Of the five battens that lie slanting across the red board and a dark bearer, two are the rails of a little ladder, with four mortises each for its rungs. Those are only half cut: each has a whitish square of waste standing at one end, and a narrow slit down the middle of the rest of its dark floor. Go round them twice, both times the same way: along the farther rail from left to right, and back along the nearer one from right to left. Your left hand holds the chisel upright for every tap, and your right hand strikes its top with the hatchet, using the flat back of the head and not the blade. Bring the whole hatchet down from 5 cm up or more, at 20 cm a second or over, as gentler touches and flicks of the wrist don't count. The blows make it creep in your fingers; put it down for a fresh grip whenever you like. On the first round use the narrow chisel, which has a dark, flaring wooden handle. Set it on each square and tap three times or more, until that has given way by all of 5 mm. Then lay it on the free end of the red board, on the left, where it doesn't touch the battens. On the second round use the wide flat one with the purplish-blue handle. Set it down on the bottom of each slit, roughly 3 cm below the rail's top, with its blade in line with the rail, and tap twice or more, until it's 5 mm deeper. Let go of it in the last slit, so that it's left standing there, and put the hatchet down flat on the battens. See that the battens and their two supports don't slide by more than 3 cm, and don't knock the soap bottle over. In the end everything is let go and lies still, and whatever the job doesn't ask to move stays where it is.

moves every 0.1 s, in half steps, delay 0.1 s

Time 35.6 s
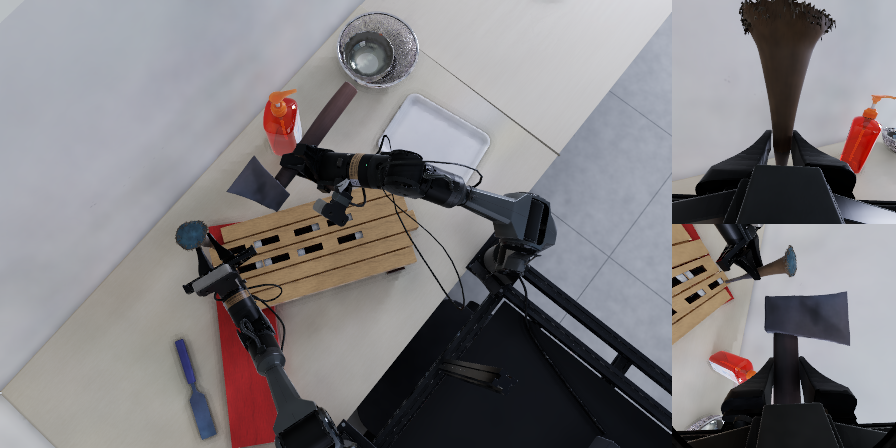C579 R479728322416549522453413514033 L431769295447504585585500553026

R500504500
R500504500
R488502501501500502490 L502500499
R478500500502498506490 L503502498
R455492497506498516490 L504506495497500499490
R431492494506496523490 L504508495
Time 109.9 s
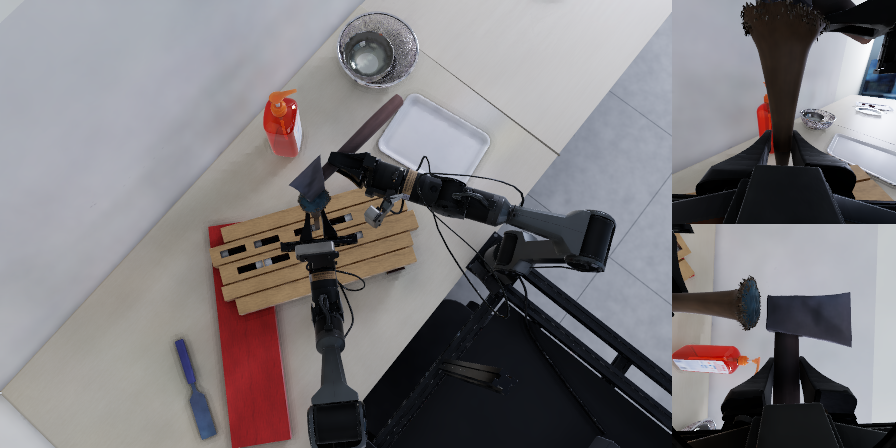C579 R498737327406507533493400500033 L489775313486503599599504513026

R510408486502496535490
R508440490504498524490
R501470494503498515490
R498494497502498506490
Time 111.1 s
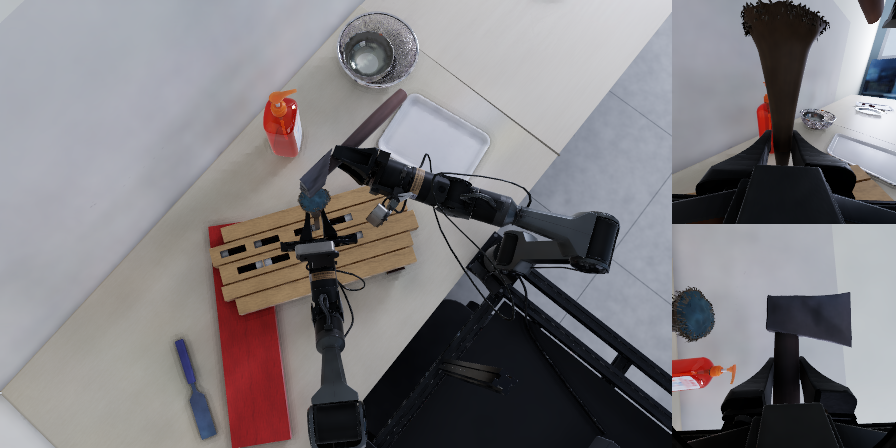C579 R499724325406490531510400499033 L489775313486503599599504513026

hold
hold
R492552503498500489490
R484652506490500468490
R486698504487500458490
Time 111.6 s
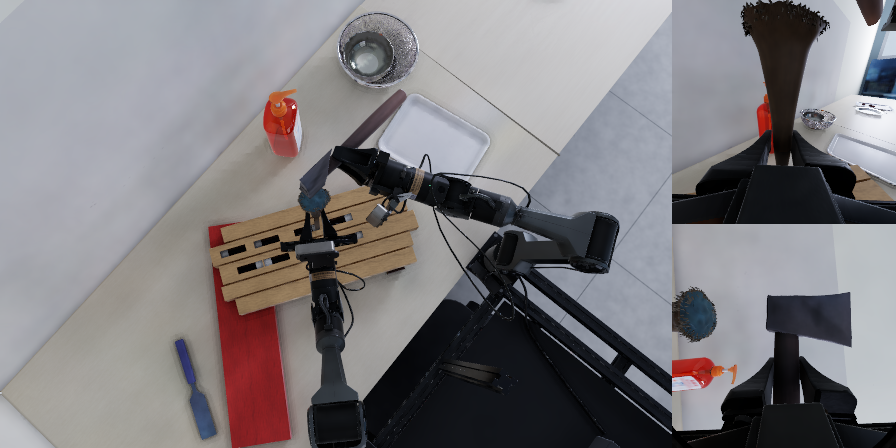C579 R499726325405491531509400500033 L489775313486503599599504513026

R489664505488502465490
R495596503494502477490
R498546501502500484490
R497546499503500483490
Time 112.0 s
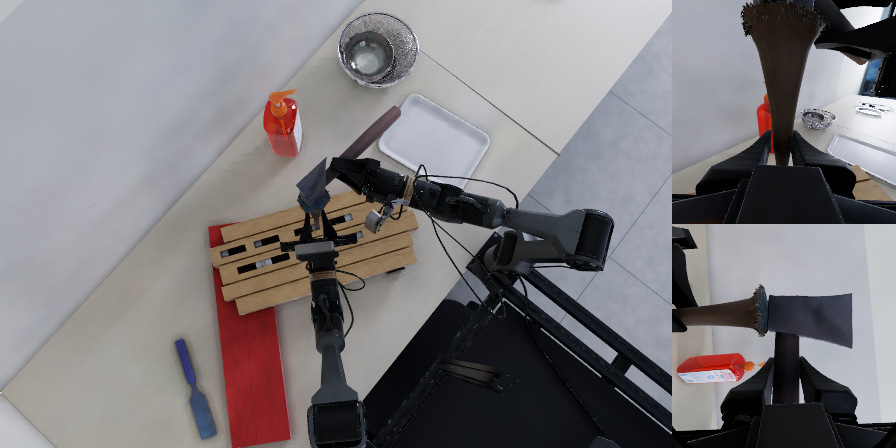C579 R498743326405502532500400507034 L489775313486503599599504514026

R497546499501500483490
R497546499502500482490
R498546501501500483490
R498544501502500484490
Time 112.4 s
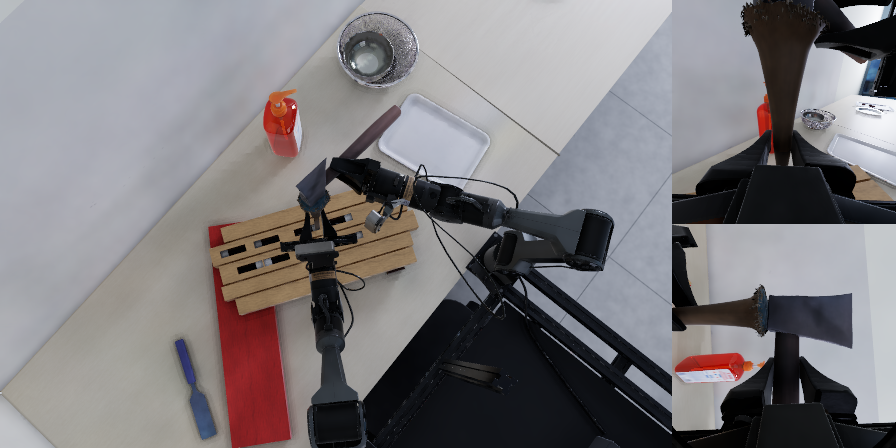C579 R498743325405502532500400506034 L489775313486503599599504514026

R497542499500500486490
R497540499500500486490
R498538501500500486490
R498536501501500487490
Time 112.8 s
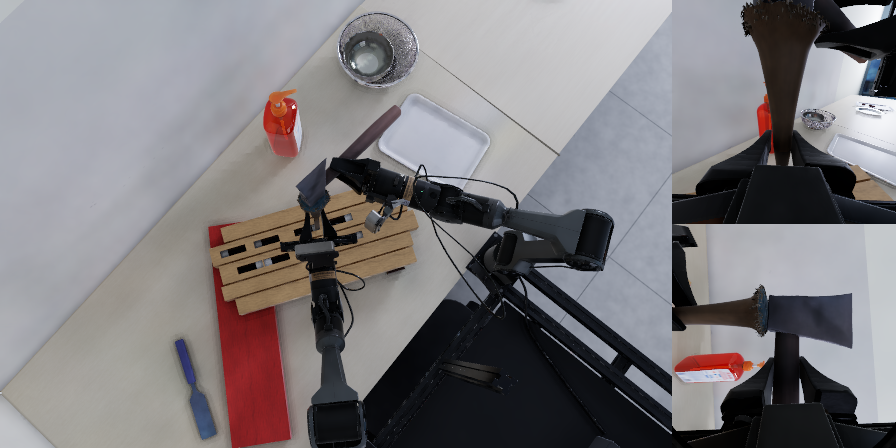C579 R498743325405502532500400505034 L489775313486503599599504514026

R498534501499500488490
R497534499499500488490
R500532500499500488490
R500530500501500490490
R498528501501500490490
R500526500501500490490
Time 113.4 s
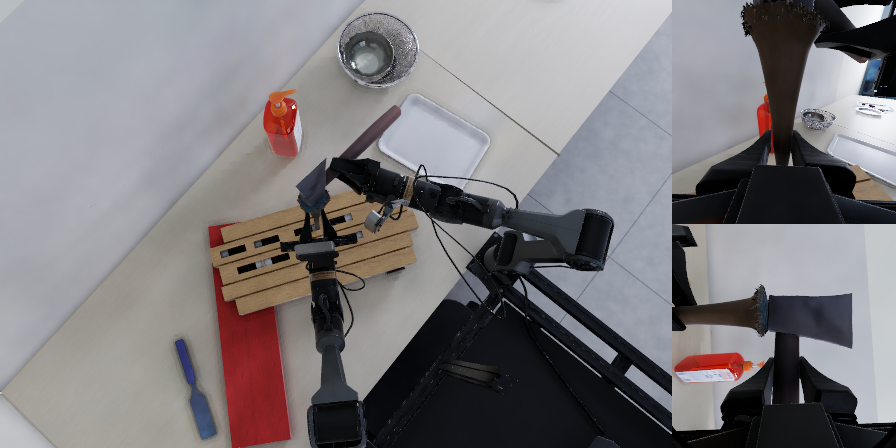C579 R498743325405502532500400505034 L489775313486503599599504514026

R500524500499500491490
R500522500500500493490
R500522500500500493490
R500522500500500493490
R498518501500500493490
R498516501500500493490
R500518500500500493490
R499520498500498493490
R499520498500498493490
R499520498500500493490
R499520498500500493490
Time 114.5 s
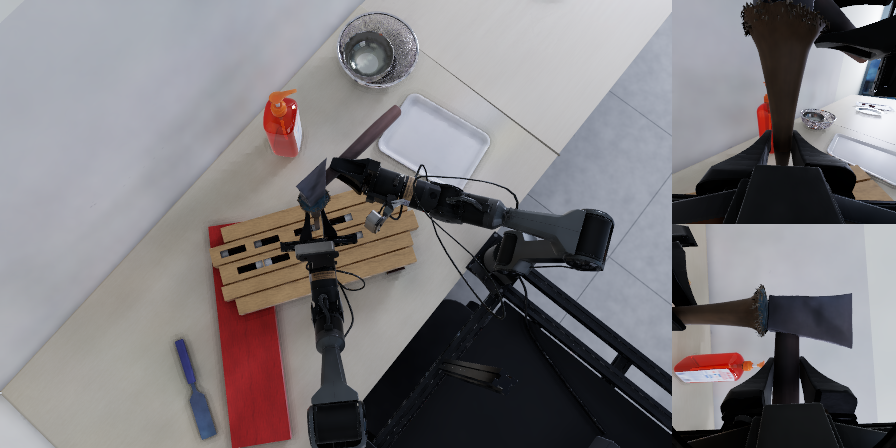C579 R498743325405502532500400505034 L489775313486503599599504513026

R500518500500500493490
R498518501500500493490
R498520501500500493490
R500492500502500499490
R498464501503500505490
R502420499507500514490
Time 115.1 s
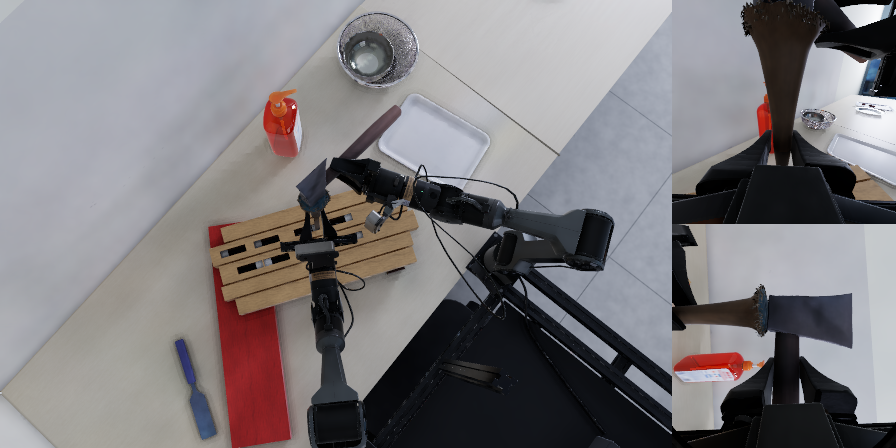C579 R498743325405502532500400505034 L489775313486503599599504513026

R505376497508500523490
R512354497508500530490
R518336495510500539490
R520342494506500544490
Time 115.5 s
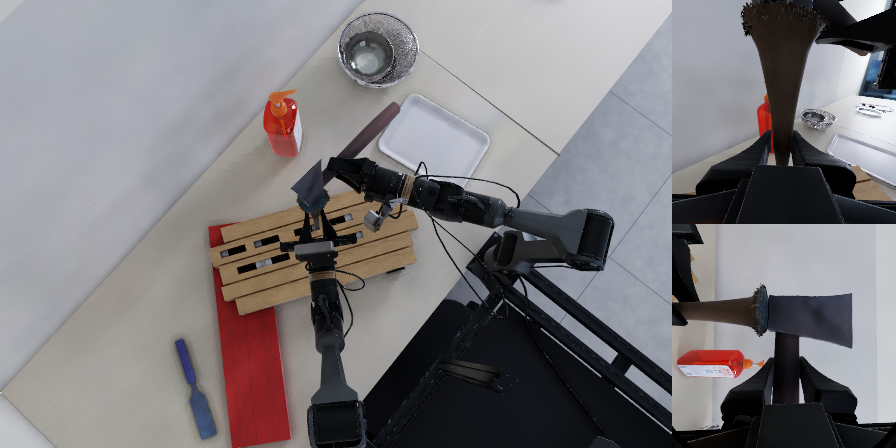C579 R498742325406508532493400502034 L489775313486503599599503514026

R523346494505500547490
R523348494503500548490
R523350494502500549490
R523350494502500549490
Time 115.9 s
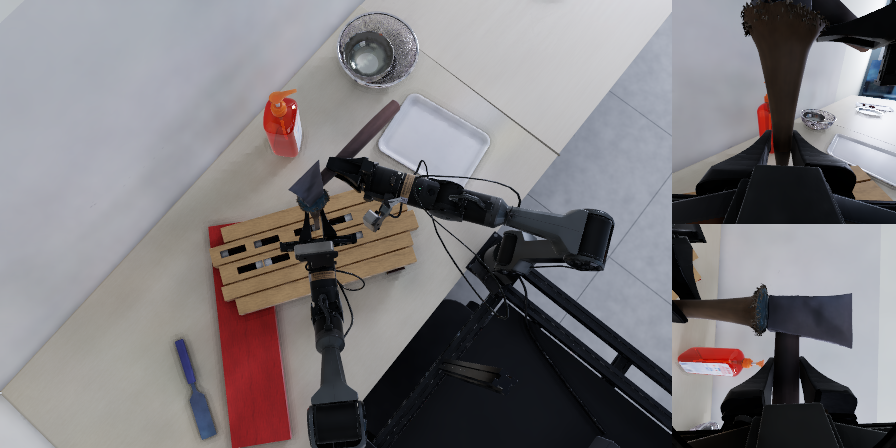C579 R497741325406509532490400500034 L489775313486503599599503514026

R523350494503500551490
R521354496502500549490
R521360496503500548490
R519368497502500547490
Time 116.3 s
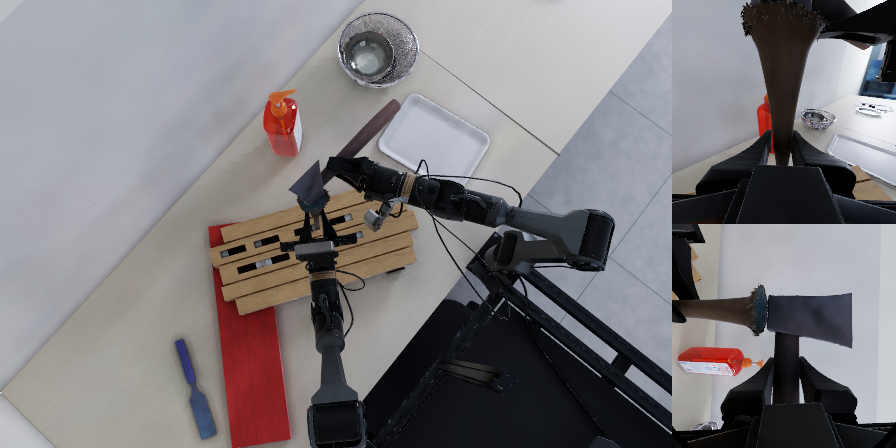C579 R498739325406509532491400501033 L489775313486503599599504514026

R517390496503500541490
R511420498504500531490
R506456501503500519490
R501482502502500511490
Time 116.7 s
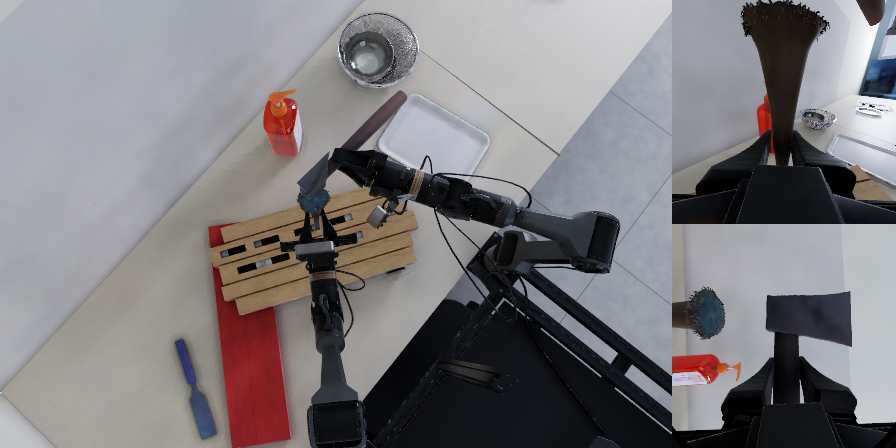C579 R499725325405494532507400499033 L489775313486503599599504514026

R498496501
hold
R497504499
R497508499
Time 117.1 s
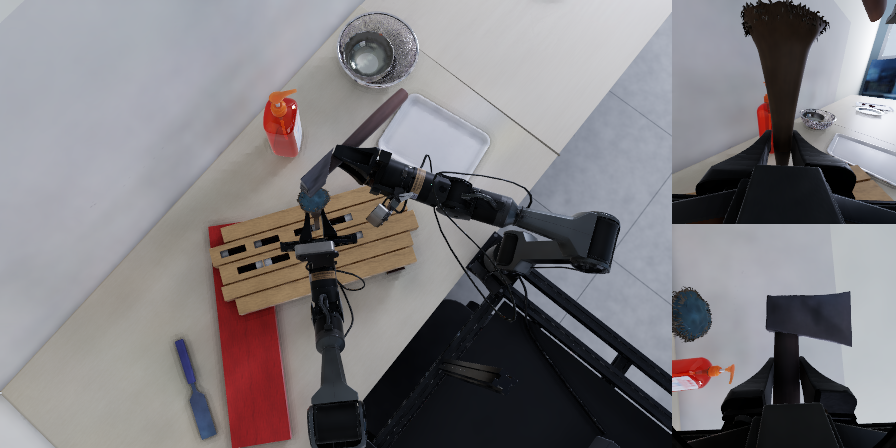C579 R500722325406489532511401499033 L489775313486503599599504514026

R497508499
R497508499
R497506499
R497504499
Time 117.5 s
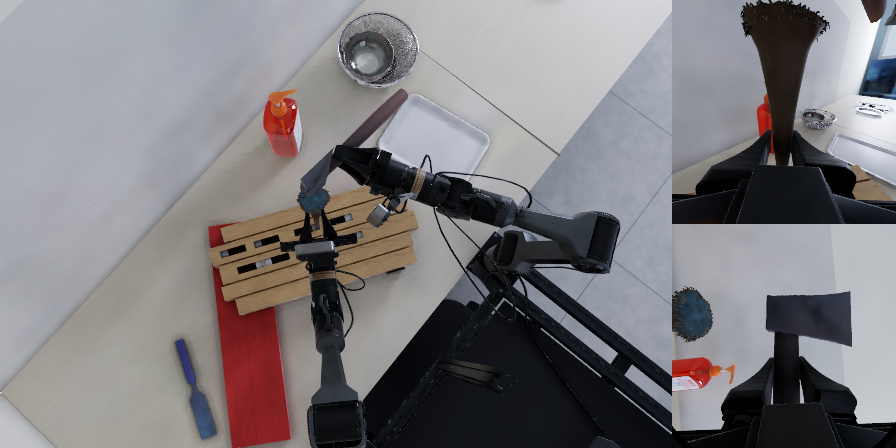C579 R499723325406490532511401500033 L489775313486503599599504514026

hold
hold
hold
hold
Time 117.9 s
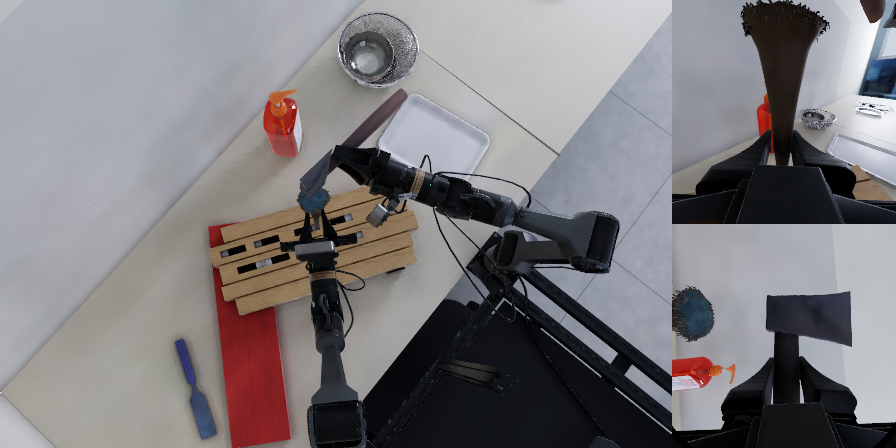C579 R499723325406490532510401499033 L489775313486503599599504514026

R491554501495500489490
R482656505489498469490
R483700504485498460490
R488662503487500466490
R495592503490500478490
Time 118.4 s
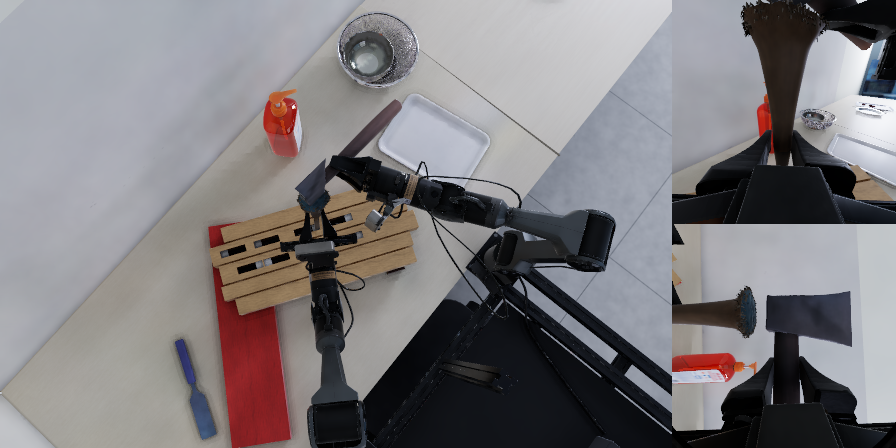C579 R498740325405501532501400504033 L489775313486503599599504514026

R498548501502500484490
R498548501501500483490
R498548501501500483490
R498548501501500483490
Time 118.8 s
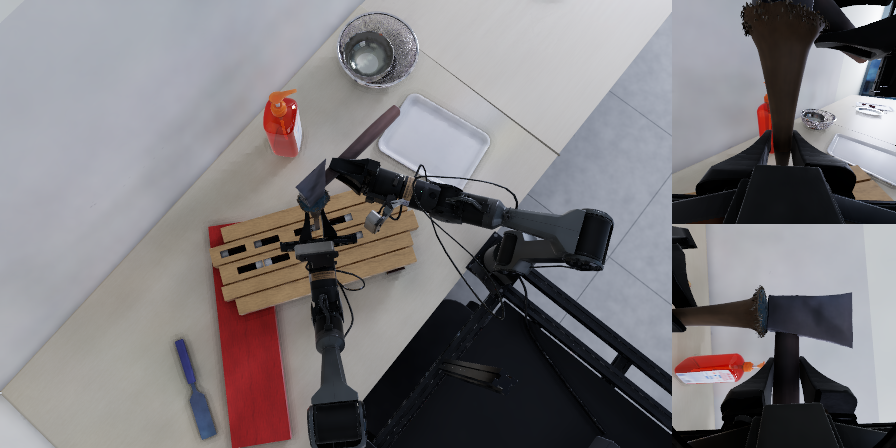C579 R498743325405502532500400506034 L489775313486503599599504514026

R498546501501500483490
R498544501502500484490
R498542501500500486490
R498540501500500486490
R498538501500500486490
R498536501500500486490
R498536501501500487490
R498534501499500488490
R498532501499500488490
R500530500499500488490
R500526500501500490490
R500526500501500490490
R500526500501500490490
R500524500499500491490
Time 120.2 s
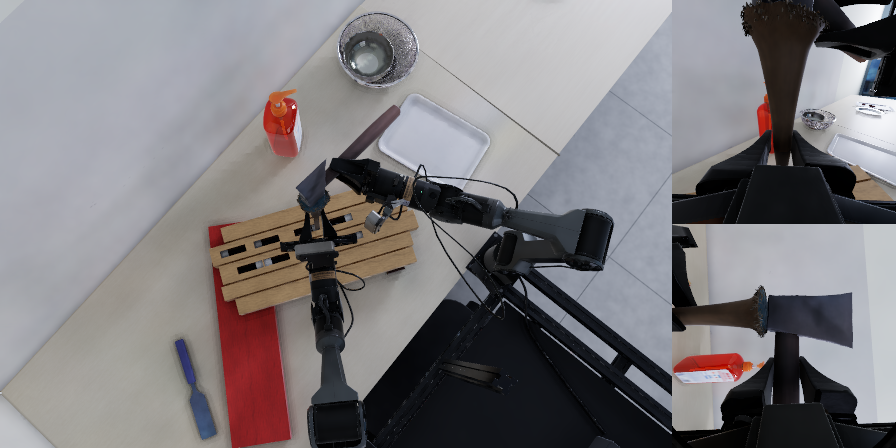C579 R498743325405501532500400505034 L489775313486503599599504514026

R500524500500500493490
R498522501500500493490
R498520501500500493490
R498518501498500494490
R498518501498500494490
R498518501498500494490
R498520501498500494490
R498520501500500493490
R500520500500500493490
R498518501498500494490
R498520501498500494490
R498518501498500494490
R498502501501500497490
R498484501501500502490
R500458500504500507490
R502428499506500513490 L500498500
R503404498508500519490 L500498500
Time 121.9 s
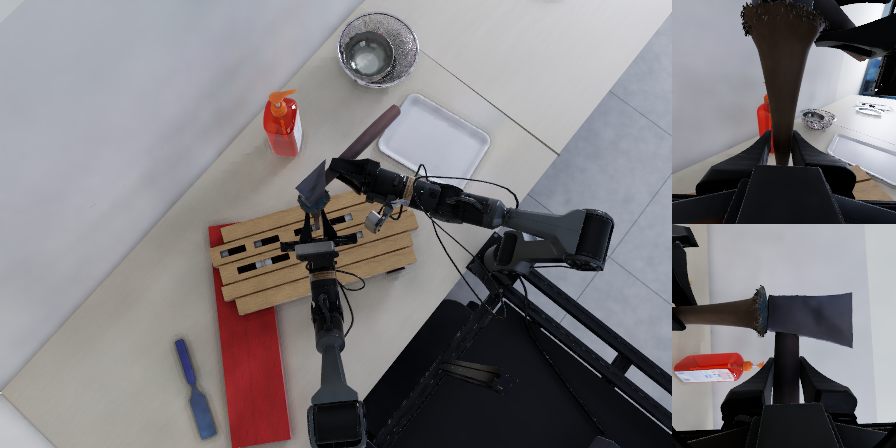C579 R498742325405503532499400504034 L489775313486503599599504514026

R511380498508502526490 L500492500503500501490
R519356497509502535490 L500486500504500499490
R527334497507502543490 L500480500507500500490
R527340497505502547490 L499482498507500500490
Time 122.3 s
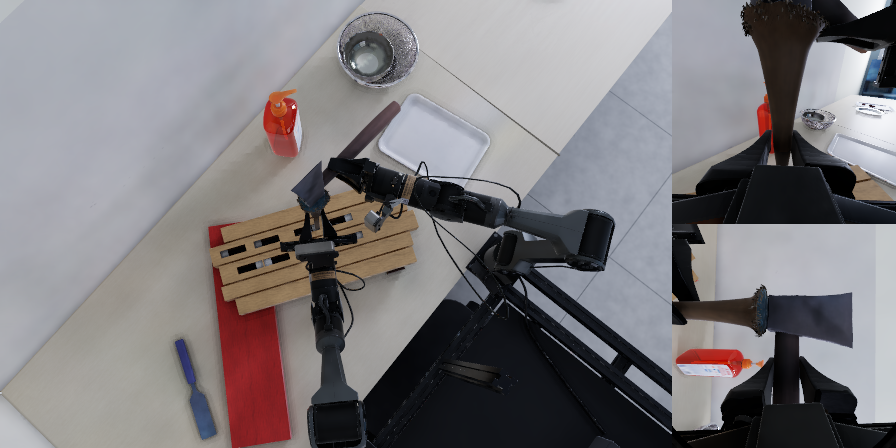C579 R498741325405508532492400500034 L489775313486503599599504514026

R525344498503502548490 L499482498507500500490
R525346498501502552490 L502482499507500500490
R525346498501500552490 L500482500507500500490
R525348498501500552490 L499482498507500500490
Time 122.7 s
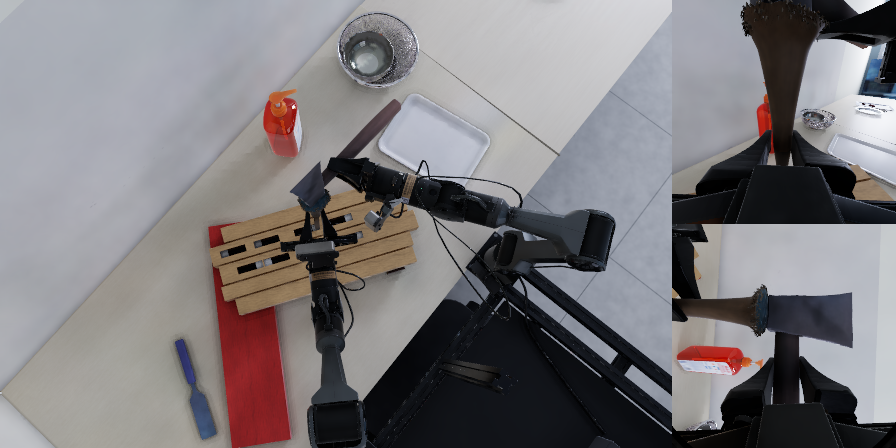C579 R498741325406509532490401499034 L489775313487503599599504513026

R525348498500500553490 L499482498507500500490
R525352498500500550490 L500484500507500500490
R522356497502500549490 L500484500
R519364492503500548490 L498484501
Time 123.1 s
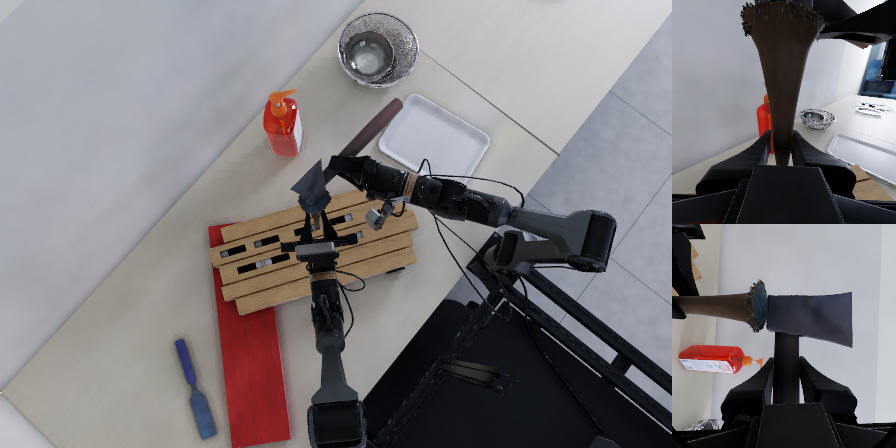C579 R499739326406509533491400501033 L489775313487503599599505513026

R529356493509500549490 L500474500507500500490
R538360496510502547490 L501464497510500501490
R539378498510504539490 L501458494513500501490
R544388502511504534490 L502444492516500502490
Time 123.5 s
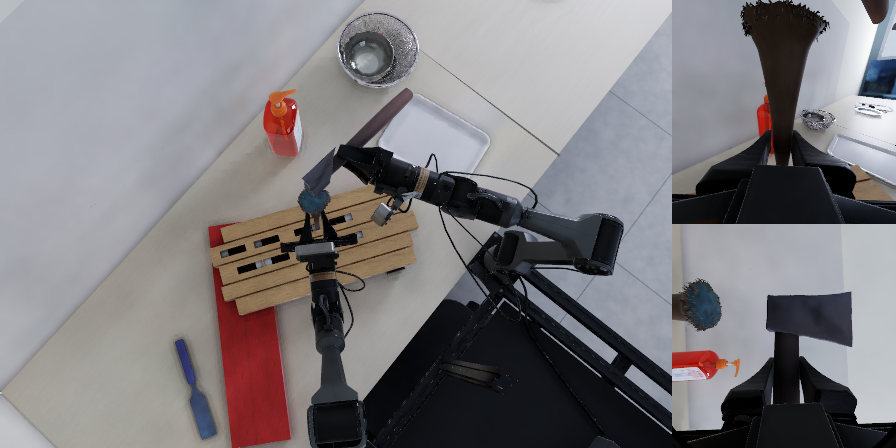C579 R502722326406493534507400499033 L489775313486502599599504513026

R548396504511506531490 L501432487518500502490
R544406504509506528490 L501424487518500502490
R549410501511506527490 L503418486519500504490
R552412499509506525490 L503416486519500504490
